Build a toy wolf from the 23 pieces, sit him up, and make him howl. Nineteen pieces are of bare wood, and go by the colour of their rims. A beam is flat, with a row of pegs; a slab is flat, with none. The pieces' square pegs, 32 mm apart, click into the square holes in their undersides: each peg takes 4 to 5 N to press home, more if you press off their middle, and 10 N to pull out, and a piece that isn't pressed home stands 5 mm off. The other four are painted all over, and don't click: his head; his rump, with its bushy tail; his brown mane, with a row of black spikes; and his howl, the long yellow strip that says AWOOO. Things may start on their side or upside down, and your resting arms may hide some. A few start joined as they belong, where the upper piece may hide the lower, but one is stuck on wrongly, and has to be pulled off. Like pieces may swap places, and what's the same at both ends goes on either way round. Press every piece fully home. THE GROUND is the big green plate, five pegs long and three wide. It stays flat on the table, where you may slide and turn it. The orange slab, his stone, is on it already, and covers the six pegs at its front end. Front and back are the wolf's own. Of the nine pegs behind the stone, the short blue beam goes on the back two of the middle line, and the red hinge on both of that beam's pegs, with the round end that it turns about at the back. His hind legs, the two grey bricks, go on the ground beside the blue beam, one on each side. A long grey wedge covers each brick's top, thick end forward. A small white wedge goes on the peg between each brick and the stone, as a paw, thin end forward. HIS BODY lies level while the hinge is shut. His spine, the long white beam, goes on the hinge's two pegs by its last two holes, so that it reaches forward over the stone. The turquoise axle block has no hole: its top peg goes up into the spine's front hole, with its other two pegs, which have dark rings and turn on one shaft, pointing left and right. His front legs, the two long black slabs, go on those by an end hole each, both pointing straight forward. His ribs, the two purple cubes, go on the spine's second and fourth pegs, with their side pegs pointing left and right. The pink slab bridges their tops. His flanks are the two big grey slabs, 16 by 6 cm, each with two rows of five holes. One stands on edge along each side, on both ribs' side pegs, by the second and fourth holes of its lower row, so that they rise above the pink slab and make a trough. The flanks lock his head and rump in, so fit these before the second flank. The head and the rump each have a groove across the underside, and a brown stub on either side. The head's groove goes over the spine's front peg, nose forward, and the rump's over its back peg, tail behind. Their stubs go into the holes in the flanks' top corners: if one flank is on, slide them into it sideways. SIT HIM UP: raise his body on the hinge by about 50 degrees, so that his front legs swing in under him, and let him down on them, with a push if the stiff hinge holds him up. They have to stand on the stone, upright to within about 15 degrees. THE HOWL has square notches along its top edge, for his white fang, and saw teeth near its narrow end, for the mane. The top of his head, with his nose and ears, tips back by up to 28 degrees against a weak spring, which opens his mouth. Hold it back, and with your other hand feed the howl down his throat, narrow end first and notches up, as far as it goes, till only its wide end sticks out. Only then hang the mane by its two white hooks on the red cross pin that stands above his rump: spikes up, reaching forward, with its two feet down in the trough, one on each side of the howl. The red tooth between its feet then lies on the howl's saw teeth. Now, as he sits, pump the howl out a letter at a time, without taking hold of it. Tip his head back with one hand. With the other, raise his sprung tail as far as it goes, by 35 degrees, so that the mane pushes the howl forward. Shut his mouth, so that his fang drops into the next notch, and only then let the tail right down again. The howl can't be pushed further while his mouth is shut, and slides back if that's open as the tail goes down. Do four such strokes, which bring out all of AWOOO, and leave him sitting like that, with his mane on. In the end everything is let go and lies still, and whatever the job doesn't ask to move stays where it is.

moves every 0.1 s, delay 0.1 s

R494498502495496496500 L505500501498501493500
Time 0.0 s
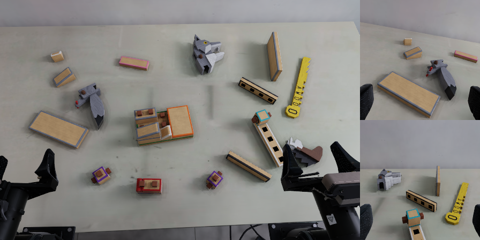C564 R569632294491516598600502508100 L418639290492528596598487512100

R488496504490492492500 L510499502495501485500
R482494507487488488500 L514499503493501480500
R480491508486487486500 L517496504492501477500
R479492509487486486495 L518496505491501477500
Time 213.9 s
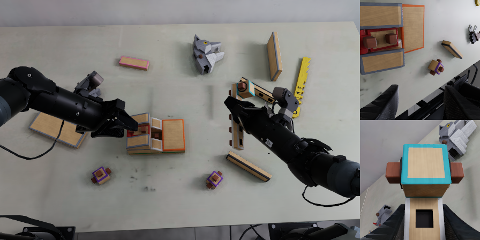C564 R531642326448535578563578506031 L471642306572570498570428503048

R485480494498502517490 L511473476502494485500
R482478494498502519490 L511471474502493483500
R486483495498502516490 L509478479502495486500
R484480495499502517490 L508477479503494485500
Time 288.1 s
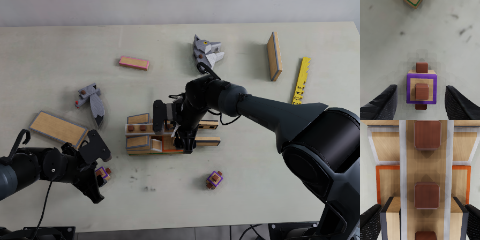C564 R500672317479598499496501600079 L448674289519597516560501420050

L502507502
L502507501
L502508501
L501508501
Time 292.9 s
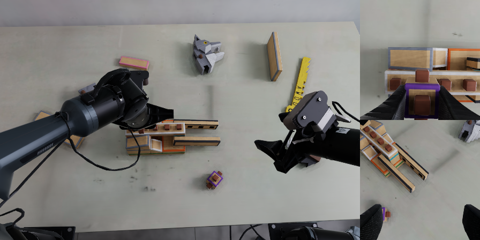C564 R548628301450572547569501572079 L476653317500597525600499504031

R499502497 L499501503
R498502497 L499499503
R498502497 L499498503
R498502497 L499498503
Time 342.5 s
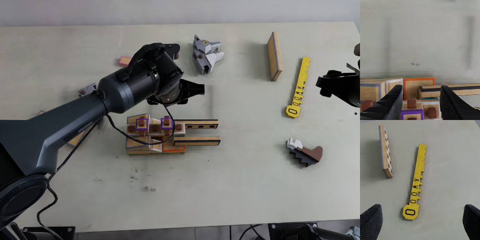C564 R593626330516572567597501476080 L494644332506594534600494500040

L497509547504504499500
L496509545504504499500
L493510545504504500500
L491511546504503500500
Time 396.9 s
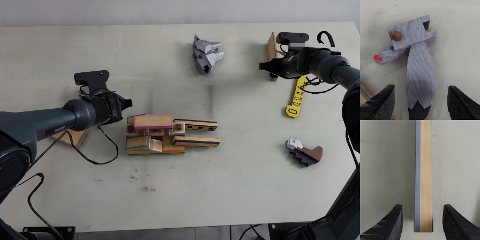C564 R579672373501586550600501495039 L441670337465582545592522532055

R498512503
R499511502
R499512503
R499513503
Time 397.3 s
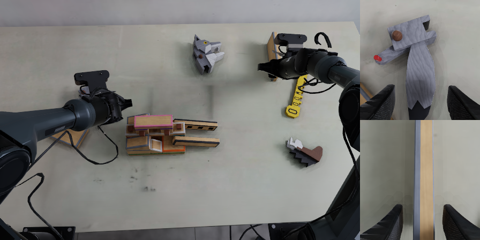C564 R579674374501586550600501495039 L441670337465582545592522532055

R498511502
R498508500
R499506499499500500461
R499506499499500500461
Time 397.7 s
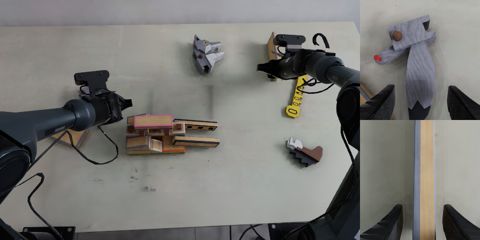C564 R579676375501586550600501495024 L441670337465582545592522532055

R499506499499500500476
R498506499498500500485
R498506499498500500485
R499506499498500500485
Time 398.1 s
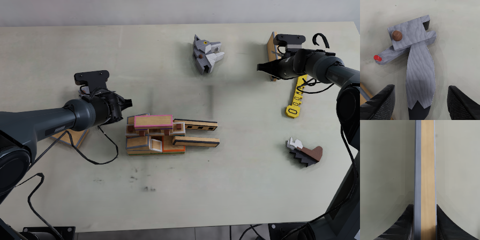C564 R579676375501586551600501495015 L441670337465582545592522532055

R499506498
R499506498
R499506497
R499506497
R499506497
R499506497
R499506497
R499505498
R499505498
R499505498
R499505497
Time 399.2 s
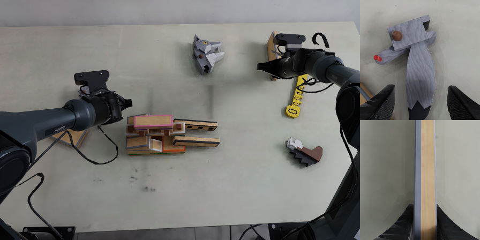C564 R579676375501586551600501495015 L441670337465582545592522532055

R499505497
R499505497
R499504497
R499504497
R499505497
R499504497
R499504498
R499504497
R499504497
R499505497
R499505497
R499504497
R499504497
R499504497
R498482496 L491482494501499499500
R497459495499499500490 L482465487502497497500
R484449484498493499490 L474454478502497496500
R472442478500486498490 L469451471502496497500
R462445473501481498490 L467456465501497497500
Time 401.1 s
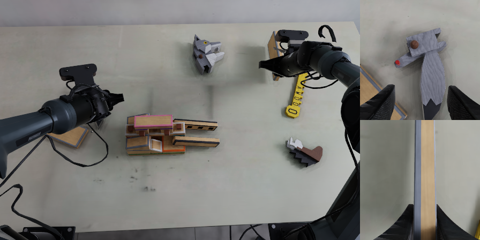C564 R576665371500589546600500500015 L436657333468582547592515535055

R457454465499479498490 L468459461500497496500
R461464463498480498490 L471467461499498496500
R466469465498481499490 L474474463499499496500
R471473469499483499490 L476480465499500496500
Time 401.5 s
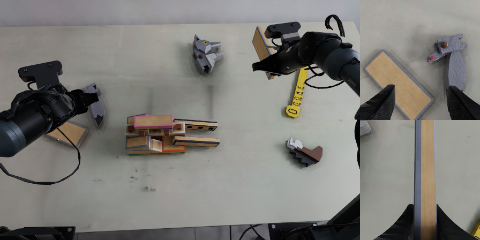C564 R566654361493590543598498520015 L427645324471582549592510537055

R473475469500484500490 L475483466500500495500
R473476467500484500490 L474485466500501495500
R474477468500484500490 L475487468501502495500
R474478467500483500490 L473488471503502497500
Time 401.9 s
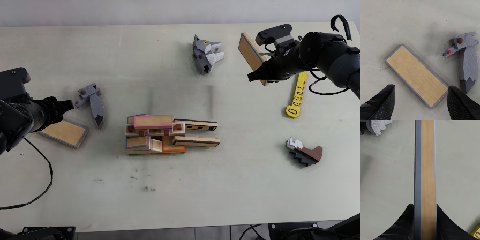C564 R558648351487591539593498537015 L418638314475583550592504538055

R474478466501483500490 L471487474505502498500
R476480467501484501490 L472487477507503499500
R476482466501483501490 L472484481510503502500
R476483465500483501490 L472481483512502505500
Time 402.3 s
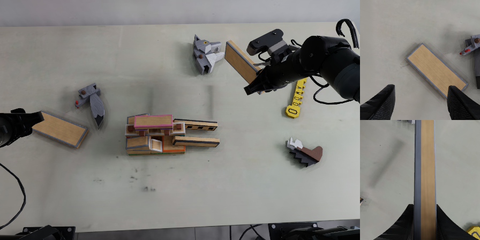C564 R551643340481592534585498553015 L407633305477581554592501538055

R477484467500484501490 L474481485512502506500
R476485465501483502490 L485487491509502504500
R475485463501481502490 L496494497505502502500
R478487469501484502490 L502498500503502500500
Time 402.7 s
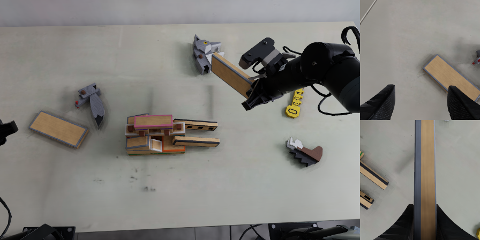C564 R544639330475592529574499568015 L399628301473574562593503538055

R477488468501482503490 L502499501
R475489466501481503490 L503499501
R479491472501484503490 L503498501
R477491470501483503490 L503499500
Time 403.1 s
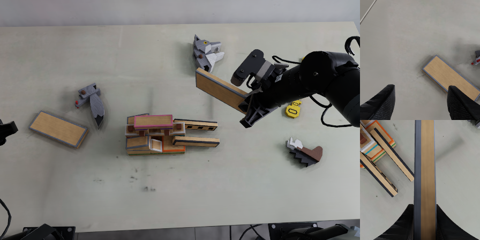C564 R537637320469592523559500580015 L399628301473573563593502537055

R475492467502481504490 L503499500
R480492474502485503490 L502499500
R477494475501483504490 L502499501
R472495473501481504490 L503499501
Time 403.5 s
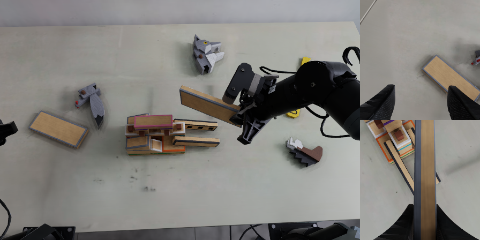C564 R531636312463591517544501590015 L399628301473573563593502537055

R464499473502478505490 L503499501
R459501475502478505490 L503499500
R467501482501483504490 L502499500
R466505489501486504490 L502499500
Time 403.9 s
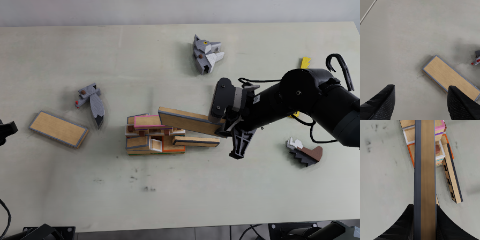C564 R520637303458590507520502598015 L399628301473573563593502537055

R462508494502487505490 L502499500
R458509496503486506490 L502499501
R458513498503487506490 L503499501
R461515499503488506490 L503499501
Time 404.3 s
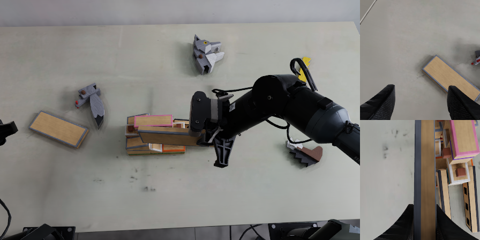C564 R511642301456590500507504600015 L399628301473573563593502537055

R465516499503490505490 L503499500
R474509500503493505490 L502499500
R483507507503496504490 L502499500
R489506512503499504490 L502499500
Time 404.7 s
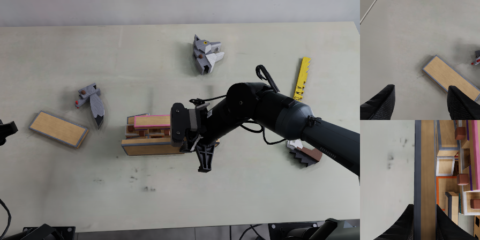C564 R502649300455589495496504600015 L399628301473573563593502537055

R492506514503500504490 L502499500
R493504514502501504490 L503499501
R495502512502501504490 L503499501
R496501512502501503490 L503499500
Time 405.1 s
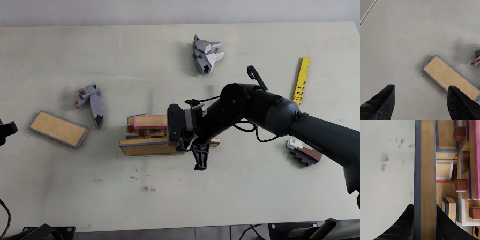C564 R500654302454589494494504600015 L399628301473573563593502537055

R496500512503501503490 L502499500
R496500511503501503490 L502499500
R496499511503501503490 L502499500
R496498510502501503490 L502499501
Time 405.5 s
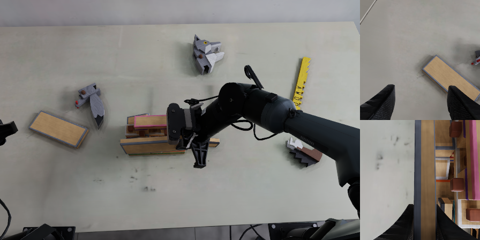C564 R500656303454589494494503600015 L399628301473573563593502537055

R496496509502501503490 L503499501
R496494507502501504490 L503499501
R496493507502502504490 L503499500
R497493507502502503490 L502499500
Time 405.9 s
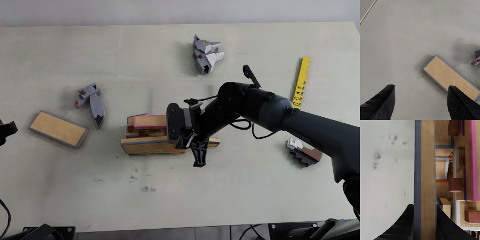C564 R500657304454589494493504600015 L399628301473573563593502537055

R497493506502502503490 L502499500
R497493506502502503490 L502499500
R497493507502502503490 L502499500
R497493507502502503490 L503499501
R497493506502502503490 L503499501
R497493506502502503490 L503499500
R497493507502502503490 L502499500
R497493507502502503490 L502499500
R497493506502502503490 L502499500
R497493507502502503490 L502499500
R497493507502502503490 L503499501
R497493507502502503490 L503499501
R497493507502502503490 L503499500
R497493506502502503490 L502499500
R497493506502502503490 L502499500
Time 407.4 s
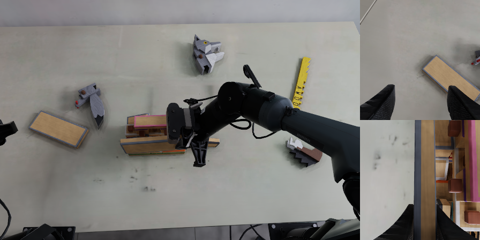C564 R500657304453588494493503600015 L399628301473573563593502537055

R498494506502502502490 L502499500
R498494506502502502490 L502499500
R498494505502502502490 L503499501
R498494505502502502490 L503499501
R498494505502502502490 L503499500
R498494506502502502490 L502499500
R498493503503502503490 L502499500
R498492499503502503490 L502499500
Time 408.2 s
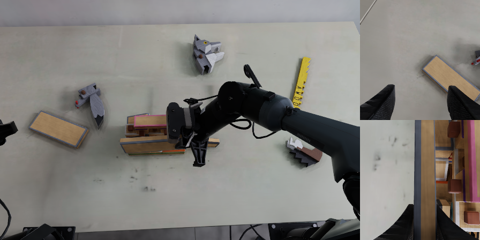C564 R500657304453588494493504600015 L399628301473573563593502537055

R498490499503503503490 L502499500
R498490499503502503490 L503499501
R499493500502501502490 L503499501
R501496501 L503499500
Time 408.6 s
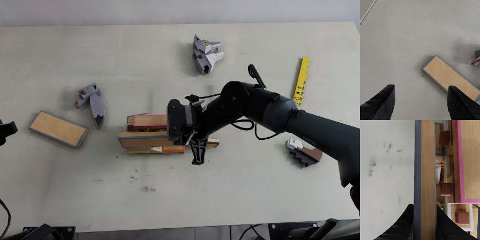C564 R499654306450587498496500600015 L399628301473573563593502537055

R501499502 L502499500
R501499504 L502499500
R500501504 L502499500
R500504504 L502499500
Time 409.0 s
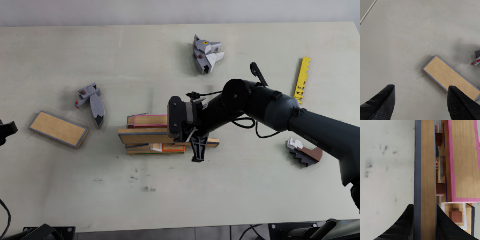C564 R499653308449586500497499600015 L399628301473573563593502537055

R500504501 L503499501
R501502499 L503499501
L503499500
L502499500
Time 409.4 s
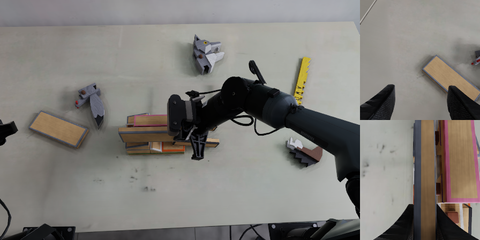C564 R499654309449586499496499600015 L399628301473573563593502537055

R500501498 L502499500
L502499500
L503499501
R500501498 L503499501
L502499500
L502499500
L502499500
L503499501
L503499501
L503499501
L502499500
L502499500
L502499500
L502499501
L503499501
L503499501
L502499500
L502499500
L502499500
L503499501
L503499501
R500500498 L503499500
R499500496499500499490 L502499500
R500501497 L502499500
R501501497 L502499500
R502502500499500498490 L502499500
R502502501 L502499500
R501502501 L503499501
R500502502 L503499501
R501502503 L503499501
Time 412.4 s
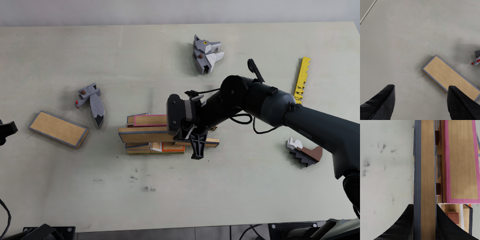C564 R499654309450587498496500600015 L399628301474573563593502537055

R501501503 L502499500
R502501504 L502499500
R503501505 L502499500
R503500505 L502499500
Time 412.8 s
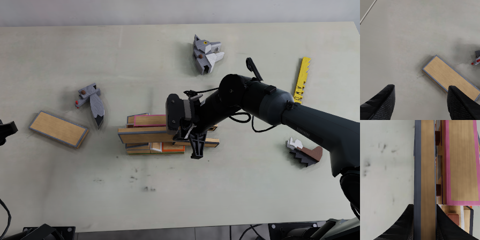C564 R498654309450587496495501600015 L399628301474573563593502537055

R502500505 L503499501
R502500505 L502499501
R502501504 L502499501
R502501504
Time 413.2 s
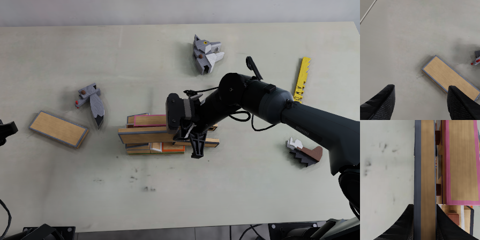C564 R499654309450587496495502600015 L399628301474573563593502537055

R502500504
R502500504
R502501504
R502501504
R502500504
R502500504
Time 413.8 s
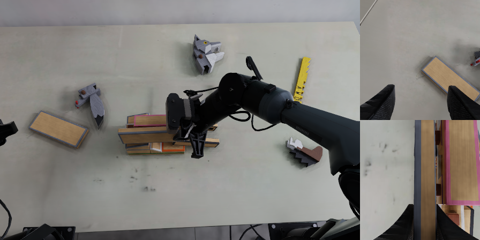C564 R499654309450587496495502600015 L399628301474572564593502537055

R502501504
R502501504
R502500504
R502500504
R502500504
R502501504
R502501504
R502500504
R502500504
R502500504
R502500504
R502500504
R501500504
R501500504
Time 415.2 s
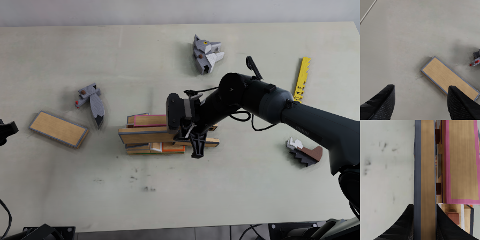C564 R499655309451587496495502600015 L399628301474572564593501536055

R501500504
R501500503
R501500502
R501501501
R502501500
R502501500
R502502500
R502502500
R502502501
R502502501
R502502502
R502501503
R502501503
R502501504
R501502504
R501502503
R501501503
R500500503
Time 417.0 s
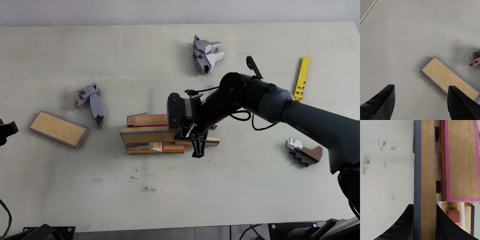C564 R499655309451587496495502600015 L399628301474572564593501536055

R500500503
R500500503
R501500503
R501500503
R500500503
R500500503
R501500503
R501500502
R501500502
R500500502
R500500502
R501500502
R501500503
R501500502
R500500502
R500500502
R501500502
R501500503
R500500502
R500500502
R501500503
R500501503
R500501503
R499501504
R499501504
R499501503
R499500502
R499500503
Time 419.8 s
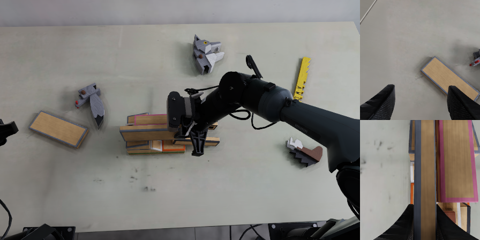C564 R499655311451587497495501600015 L399628301474572564593501536055

R499500503
R499500503
R500500503
R499500503
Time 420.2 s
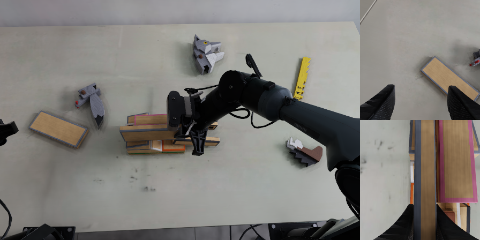C564 R499655311451587496495502600015 L399628301474572564593501536055

R499500503
R500500503
R499500503
R499500503
R499500503
R499500503
R500500503
R500500502
R500500502
R499500502
R500500502
R500500502
R500500502
R499500502
R500500502
R500500502
R499500502
R500500502
R500500502
R500500502
R499500502
R499500502
R500499501500500500514
R500498500500500501512
R510479501500500501509
R520463497
R507451499502498497534
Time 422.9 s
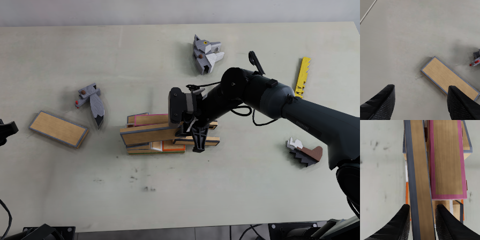C564 R501653313450587498496501600025 L399628301474572564593501536055

R489449500504498493534
R476469497504498492540
R474489490501498492527
R478505488499498492513
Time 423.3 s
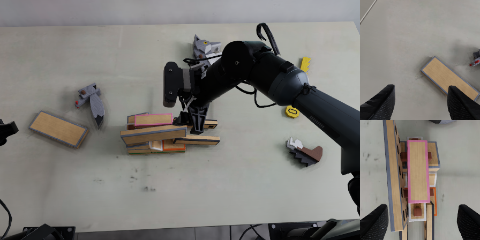C564 R497636318453588506498492600074 L399628301474572564593501536055

R483510489498499493500
R487508489498499494500
R491509489496498494500
R494511489494498493500
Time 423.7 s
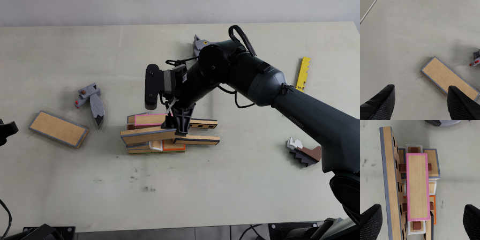C564 R491638318458590508498490600080 L399628301474572564593501536055

R497513488493497492500
R498514487492497491500
R499514487492497491500
R499512487492497492500
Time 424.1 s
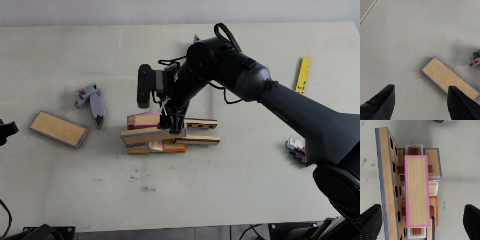C564 R489640319462593504498495600080 L399628301474572564593501536055

R500509487494497494500
R501507486496497495500
R502505486497498496500
R502504487497498496500
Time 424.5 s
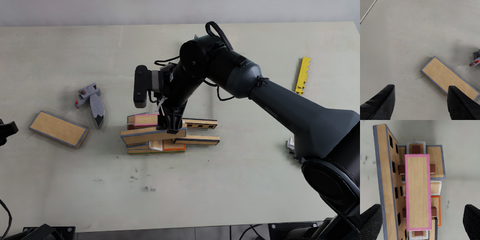C564 R489642319466594501498498600080 L399628301474572564593501536055

R502504487497497497500
R501504487497497497500
R501504487497497497500
R501504487496497497500
R502504487497497497500
R502504487497497497500
R501504487497497497500
R502504487497497497500
R502504487497497497500
R501504487497497497500
R501504487497497497500
R502504487496497497500
R502504487497497497500
R501504487497497497500
R501504487497497497500
R501504487497497497500
R501504487497497497500
R501504487497497497500
R501504487497497497500
R501504487497497497500
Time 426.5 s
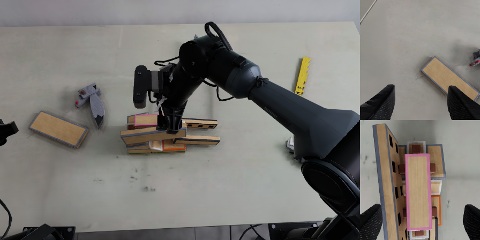C564 R489642318466594501498498600080 L399628301474572564593501536055

R502504489497498497500
R503503492498499498500
R503502496
R502502497
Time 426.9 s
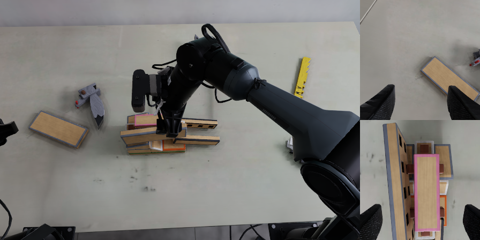C564 R489642316467595499496500600080 L399628301474572564593501536055

R502502497
R502501497
R499512497499499499500
R496522496
R493528497
R492529498499499499500
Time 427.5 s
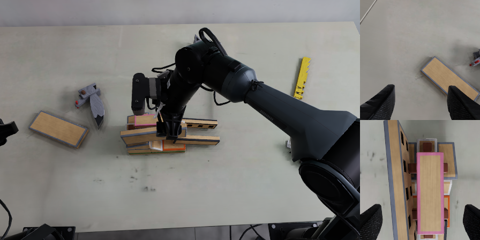C564 R488646315469595498496501600080 L399628301474572564593501536055

R493523499
R494519499
R494515499
R494513498
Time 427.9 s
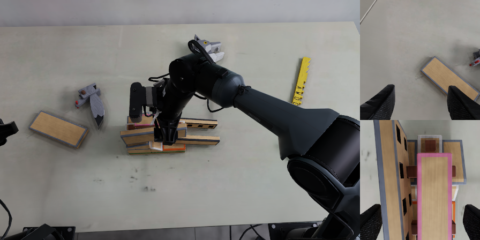C564 R487653315470595497495501600080 L399628301474572564593501536055

R495512498
R496509498
R496509498
R496510498499499501500
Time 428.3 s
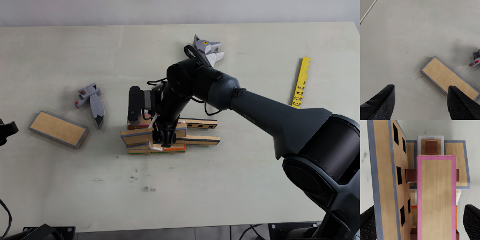C564 R486656315470595498495501600080 L399628301474572564593501536055

R496511498
R497509498
R498506498
R498503498
